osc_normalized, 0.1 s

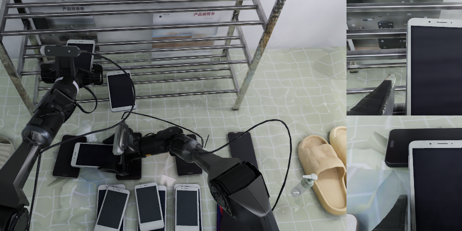R 423 107 27, 11 88 -46, 99 -13 -1, 78. L 595 160 227, 89 -6 -45, -8 -100 -1, 100. Camera -2 5 903, 53 -11 -84, -10 -99 6

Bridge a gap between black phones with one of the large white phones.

[0.000, -0.003, 0.000, 0.000, 0.000, 0.000, -0.80, 0.000, 0.000, 0.000, 0.000, 0.000, 0.000, -0.99]
